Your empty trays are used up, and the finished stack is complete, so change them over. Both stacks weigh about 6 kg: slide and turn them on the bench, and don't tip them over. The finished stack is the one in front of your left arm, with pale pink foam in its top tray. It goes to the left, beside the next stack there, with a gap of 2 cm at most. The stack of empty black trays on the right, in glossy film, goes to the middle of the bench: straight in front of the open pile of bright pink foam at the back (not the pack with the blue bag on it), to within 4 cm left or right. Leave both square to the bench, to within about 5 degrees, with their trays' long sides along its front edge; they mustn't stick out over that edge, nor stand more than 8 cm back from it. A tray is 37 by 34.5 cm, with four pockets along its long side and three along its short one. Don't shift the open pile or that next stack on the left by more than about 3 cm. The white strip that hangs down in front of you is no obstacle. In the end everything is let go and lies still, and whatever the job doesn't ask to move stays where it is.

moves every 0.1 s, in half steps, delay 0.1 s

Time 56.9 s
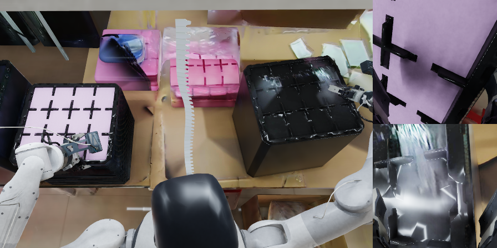C566 R644718382468562572592539507110e619689274 L410731326520587544530538412111e382685221

R474504495497494501500 L494488516504496501500
R472506495496494502500 L494488516
R473508497496494502500 L492488516506496499500
R472506495496494502507 L492488516506496499500
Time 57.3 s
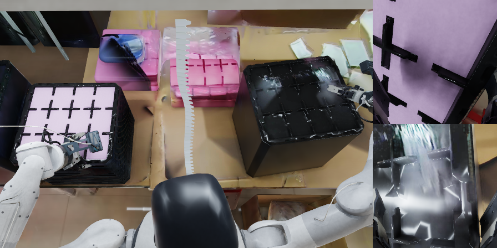C566 R643718382468562572592539507112e619688272 L411731326520587544530538412112e381685222

R469506496496494502500 L490488515504496501500
R469504496496494502500 L489490517504494501500
R468504498496492502500e504502493 L489490517504494501500
R468504498496492502500e503504495 L487490515504494501500
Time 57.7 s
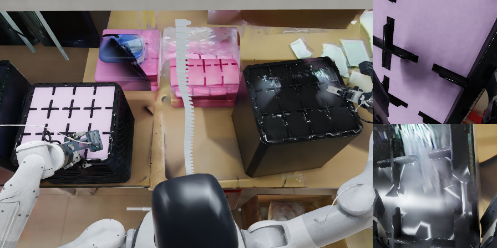C566 R642718381469564571592538506112e619687271 L411731327521587544530538412112e381685223

R467502499498492503500 L487490515504494501500
R465502498498492503500 L486490517504494501500
R465502498498492503500 L486490517504494501500
R465502498499492504500 L486490517503494502500
